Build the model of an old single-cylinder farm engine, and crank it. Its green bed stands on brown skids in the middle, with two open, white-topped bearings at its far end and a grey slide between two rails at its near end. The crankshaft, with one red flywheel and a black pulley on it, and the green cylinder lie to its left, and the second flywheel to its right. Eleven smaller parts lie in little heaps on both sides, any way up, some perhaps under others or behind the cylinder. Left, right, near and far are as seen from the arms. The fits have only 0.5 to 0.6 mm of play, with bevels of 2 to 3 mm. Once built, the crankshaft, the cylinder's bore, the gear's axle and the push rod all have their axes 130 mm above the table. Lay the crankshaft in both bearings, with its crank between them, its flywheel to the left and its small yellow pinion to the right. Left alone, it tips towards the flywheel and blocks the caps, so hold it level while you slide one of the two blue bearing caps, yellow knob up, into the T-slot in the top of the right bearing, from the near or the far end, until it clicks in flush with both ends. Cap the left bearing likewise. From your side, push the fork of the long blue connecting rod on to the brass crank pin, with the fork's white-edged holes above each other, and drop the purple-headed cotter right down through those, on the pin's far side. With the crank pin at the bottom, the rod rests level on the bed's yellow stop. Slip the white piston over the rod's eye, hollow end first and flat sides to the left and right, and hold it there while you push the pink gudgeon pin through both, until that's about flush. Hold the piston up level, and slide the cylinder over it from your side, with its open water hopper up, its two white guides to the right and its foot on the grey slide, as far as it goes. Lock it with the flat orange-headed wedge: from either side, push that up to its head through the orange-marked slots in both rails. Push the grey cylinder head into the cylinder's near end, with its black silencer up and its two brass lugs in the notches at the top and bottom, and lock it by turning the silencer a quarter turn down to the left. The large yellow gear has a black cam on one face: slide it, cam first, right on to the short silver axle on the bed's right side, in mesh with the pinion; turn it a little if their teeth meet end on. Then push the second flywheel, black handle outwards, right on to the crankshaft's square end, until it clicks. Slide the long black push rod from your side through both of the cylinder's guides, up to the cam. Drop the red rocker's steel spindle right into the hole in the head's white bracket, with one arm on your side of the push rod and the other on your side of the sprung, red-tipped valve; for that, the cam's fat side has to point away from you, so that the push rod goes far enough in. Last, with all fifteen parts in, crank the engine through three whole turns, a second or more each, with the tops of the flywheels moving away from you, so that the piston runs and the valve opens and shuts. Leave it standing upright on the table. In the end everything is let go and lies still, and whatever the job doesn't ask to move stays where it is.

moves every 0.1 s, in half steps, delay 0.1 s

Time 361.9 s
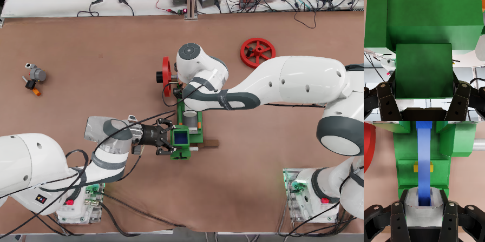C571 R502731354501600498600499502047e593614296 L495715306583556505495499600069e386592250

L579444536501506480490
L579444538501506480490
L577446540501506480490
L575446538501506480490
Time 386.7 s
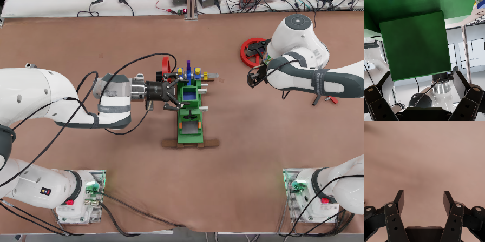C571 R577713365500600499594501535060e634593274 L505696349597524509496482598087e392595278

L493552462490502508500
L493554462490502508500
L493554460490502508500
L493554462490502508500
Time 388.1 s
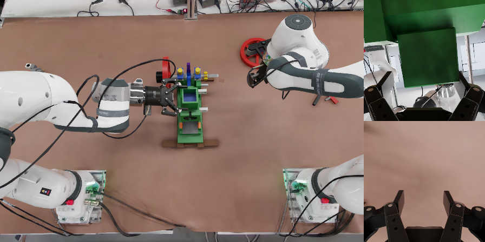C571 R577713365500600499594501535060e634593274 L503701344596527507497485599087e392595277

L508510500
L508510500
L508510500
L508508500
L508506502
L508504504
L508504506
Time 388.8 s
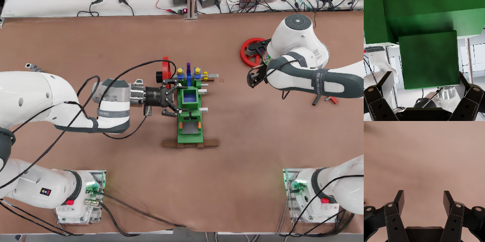C571 R577713365500600499594501535060e634593274 L503702343596528506497486599087e392595278

L508502506
L508502506
L508500506
L508500506
L508500506
L508500506
L508500506
L510502510496498502500
L512502514494498502500
L512502516492498504500
L512502516492498504500
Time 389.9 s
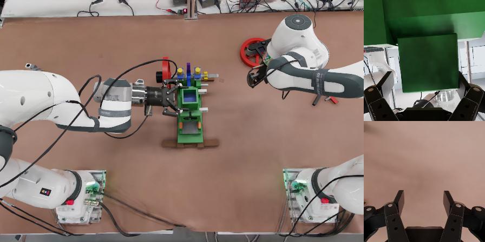C571 R577713365500600499594501535060e634593274 L505703345595529507496489599087e392595279

L510504514490498506500
L510504512490500506500
L506504508494502504500
L504502504
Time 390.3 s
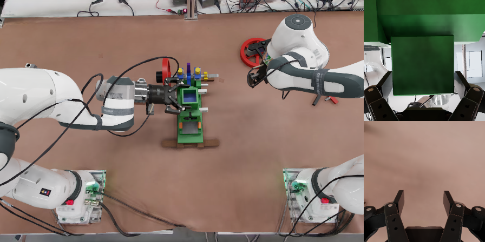C571 R577713365500600499594501535060e634593274 L506703347595531508493494600087e393596280

hold
hold
hold
hold
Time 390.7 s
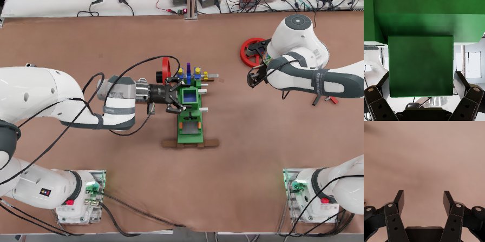C571 R577713365500600499594501535060e634593274 L507703347595531507494495600087e393596281

hold
hold
L496500502
L496500504
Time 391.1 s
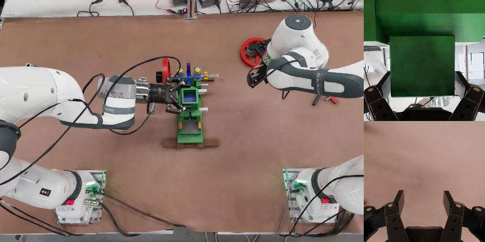C571 R577713365500600498594501535060e634593274 L507703346595532506496494600087e393596281

L496500504
L496500504
L496500504
L496500504500498500460
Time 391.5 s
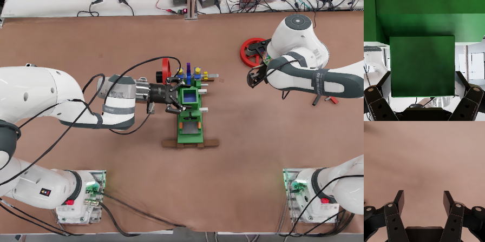C571 R577713365500600498594501535060e634593274 L507703347594532506496494600087e393596281

L496500504500498500460
L498500502500500500460
L498500500500500500460
L498500500500500500460
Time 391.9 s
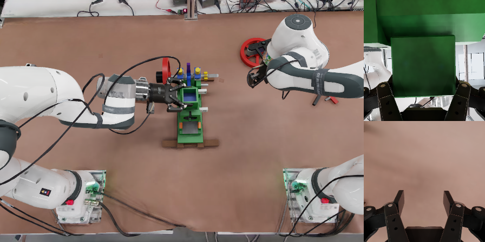C571 R577713365500600498594501535060e634593274 L506703347594532506496494600069e393596281

L498500500500500500460
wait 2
L500498498496500500490
L500496494492502500490
L500496488492502500490
L501496480494502500490
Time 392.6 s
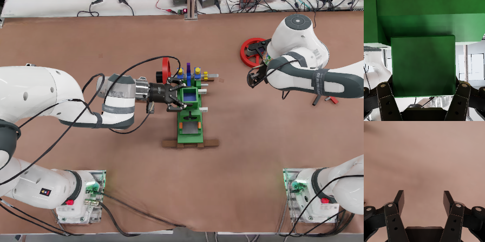C571 R577713365500600498594501535060e634593274 L506703347594533505496496600069e393596281

L503496474
L501496468
L501496460
L501496454
L501496448494500500490
L502496440494500500490
L502496434494500500490
L502496428494500500490
L500496426494500500490
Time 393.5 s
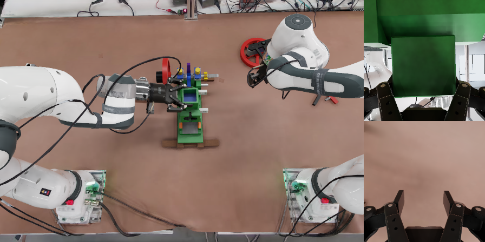C571 R577713365500600498594501535060e634593274 L507703345594533504497496600069e393596280

L500496424494500498490
L500498424494498498490
L500500424494498498490
L500502428
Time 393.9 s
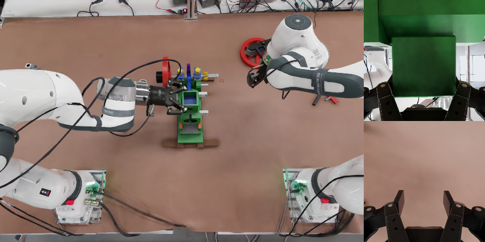C571 R577713365500600498594501535060e634593274 L507703343594533504496497600069e393595279

L500506434
L500512438
L500512442
L500518442
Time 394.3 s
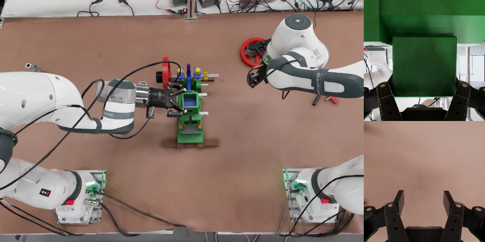C571 R577713365500600498594501535060e634593274 L507704341594533505496497600069e393595278

L500524442
L499524444
L499524444
L499524446
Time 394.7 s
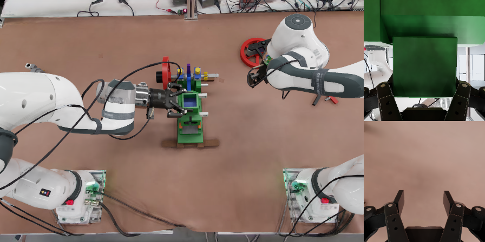C571 R577713365500600498594501535060e634593274 L507704341595532505496497600069e393595278

L499524446
L499524448
L499524448
L499524448
L499524448
L499524448
L499524448
L499524448
L499524448
L499524448
L499524448
L500500500500500500490
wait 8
L500496508498502500490
L500492516496504500490
L502490516494504500490
L502490516494504500490
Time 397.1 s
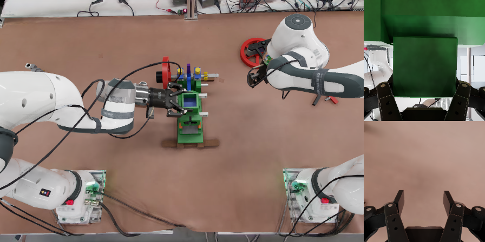C571 R577713365500600498594501535060e634593274 L507704341594533502498499600069e393595278

L500490510
L500490502496502498490
L500490496
L500490492498498496490
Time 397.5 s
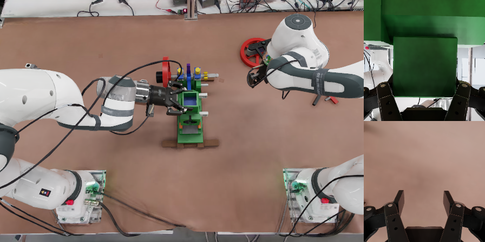C571 R577713365500600498594501535060e634593274 L507704342594534501499501600069e393595279

L500490484
L501490478498500496490
L501490478
L501492474
L501492468498498496490
L501492468
L501492468
L501492468
L501492468
L501492468
L499492470
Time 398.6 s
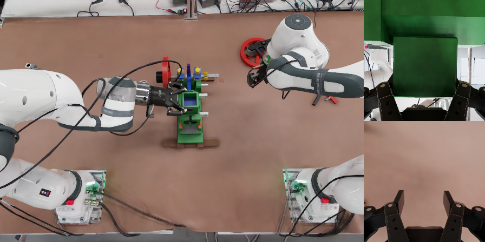C571 R577713365500600498594501535060e634593274 L507704341594533502498501600069e393595279

L501492476
L500492488
L500490500
L498488510
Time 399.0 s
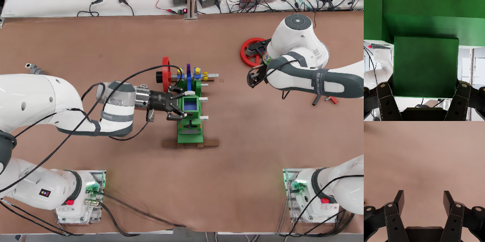C571 R577713365500600498594501535060e634593274 L507704337594533500499502600069e393595277

L500486512
L500486512
L500486512
L500486512
L500486512
L500486512
L500486512
L498488506
L498490498
L498490498
L498492496
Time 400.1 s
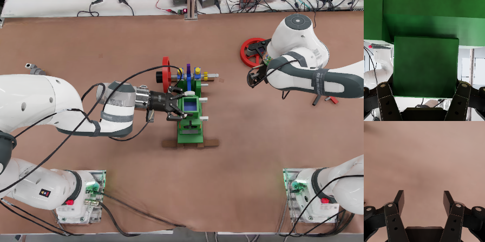C571 R577713365500600498594501535060e634593274 L507705336594533500499503600069e393595277

L500490496
L502490500
L504490502
L504494506
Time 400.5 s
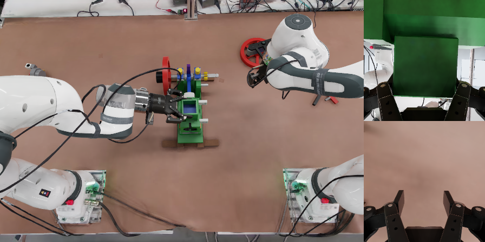C571 R577713365500600498594501535060e634593274 L506706334594534500498504600069e393595277

L504496510504498498490
L506494512
L506494512
L506492512
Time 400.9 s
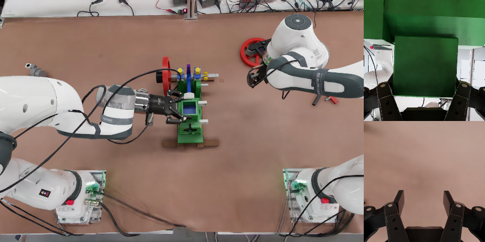C571 R577713365500600498594501535060e634593274 L506707334594534500498505600069e393595277

L506492512
L506492512
L506492512
L506492512
L506492512
L506492512
L506492512
L506492512
L506492510
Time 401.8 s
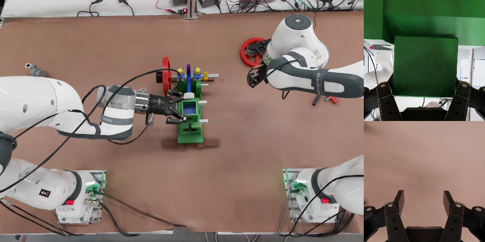C571 R577713365500600498594501535060e634593274 L506707334594533501498503600069e393595277

L506494510
L506494510
L506494510
L506494510
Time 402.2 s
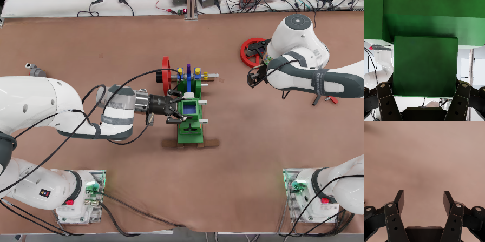C571 R577713365500600498594501535060e634593274 L506707334594533501498503600069e393595277

L506494510
L506494510
L506494508
L504496508
L502498504
hold
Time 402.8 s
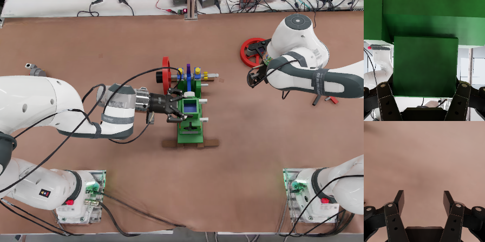C571 R577713365500600498594501535060e634593274 L507706336594533502497502600069e393595277

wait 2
L500506498
L500508498496502500490
L500512500
L500514502494504500490
L500516502494504500490
L500518502494504500490
L500518502494504500490
L500518502494504500490
L500518502494504500490
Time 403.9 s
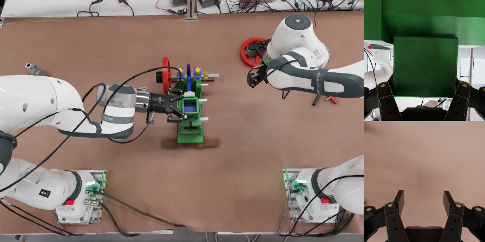C571 R577713365500600498594501535060e634593274 L507706336595533502497502600069e393595277

L500518500494504502490
L500518500496504502490
L500518500496504502490
L498518500496504502490
L498518500496504502490
L498518500496504502490
L498518500496504502490
L498518500496504502490
L498518498496504502490
L498516498496504502490
L498512496
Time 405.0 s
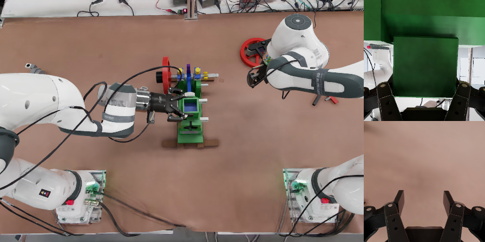C571 R577713365500600498594501535060e634593274 L507707337594533501497503600069e394595279

L498506492
L498500490
L496500490
L496500490
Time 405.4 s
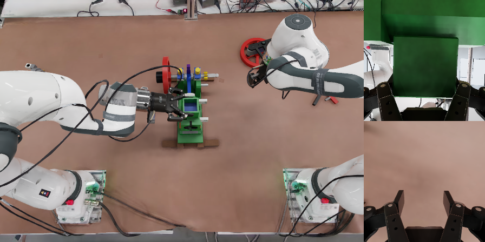C571 R577713365500600498594501535060e634593274 L507708337594533501497504600069e394596280

L496500488
L496500488
L496500488
L496500488
L496500488
L496500490
L496500490
L496500492
L496500492
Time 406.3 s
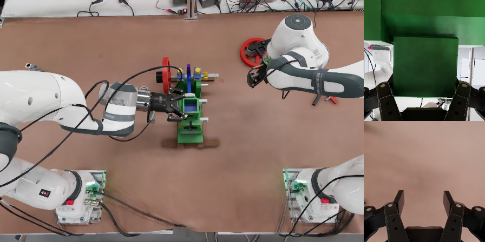C571 R577713365500600498594501535060e634593274 L507708337594533500498504600069e394596280

L498500498500500500490
L498500504502498498490
L498500508504498498490
L498500514506498498490
L498500518508498498490
L497500522510496498490
L499500524510496498490
L499500524508496498490
L499500522508496498490
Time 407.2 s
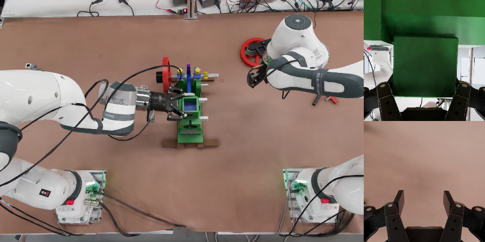C571 R577713365500600498594501535060e634593274 L507708339595533501498501600069e394596281

L502500518506498498490
L502500516506498498490
L502500516506498498490
L502500516506498498490
L502500516506498498490
L502500516506498498490
L502500516506498498490
L502500514506498500490
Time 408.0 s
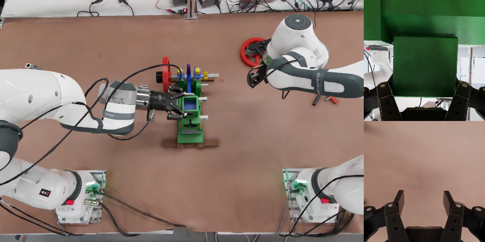C571 R577713365500600498594501535060e634593274 L507708339595532502498501600069e394596281

L500502510
L500502506
L500502504
L500502504
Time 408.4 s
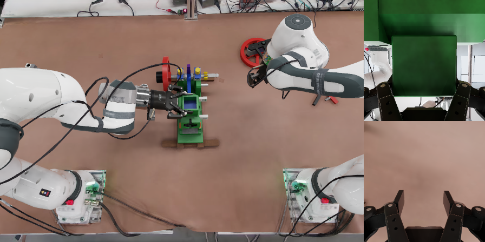C571 R577713365500600498594501535060e634593274 L507707340595532502498499600069e394596282

L500502504
L500502504
L500502504
L500502504
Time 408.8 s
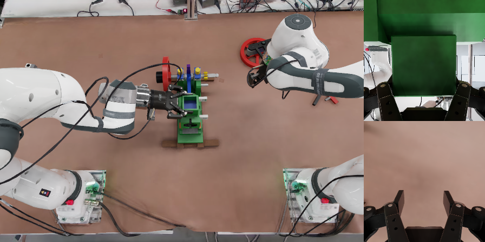C571 R577713365500600498594501535060e634593274 L507707341595532502498499600069e394596282

L500502504
L500502504
L500502502
hold
L498504502500498500519
L498504502500498500519
L498504502500498500519
L496508496498500502512
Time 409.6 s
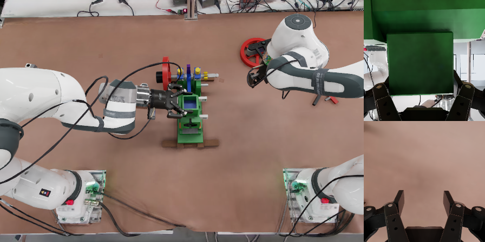C571 R577713365500600498594501535060e634593274 L508705343595530505496496600088e394596282

L492518482494502504500
L491524476492502504500
L491524476492502504500
L491524476492502504500
L491524476492502504500
L491524476492502504500
L491524476492502504500
L491524476492502504500
L491524476492502504500
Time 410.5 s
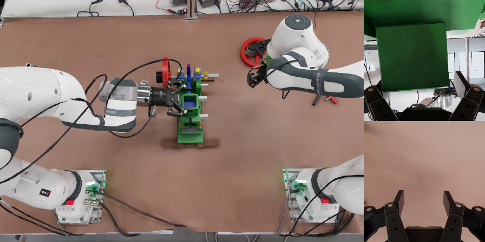C571 R577713365500600498594501535060e634593274 L508705344595530505496496600088e394596282

L491522478494502504500
L494514484
L498504488
L502498492
